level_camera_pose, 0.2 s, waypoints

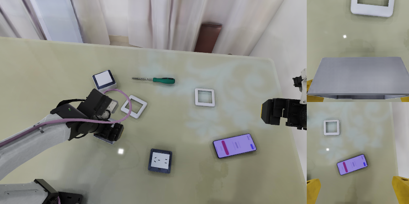R 363 481 227, 7 87 49, 100 -3 -9, 94. L -156 719 276, 17 94 29, 92 -5 -39, 86. Camera 804, 2 88 47, 100 -2 0
R591620307507587549600497491094 L461680319517594529592495461086

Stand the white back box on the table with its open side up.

L462682313501600501599499488075
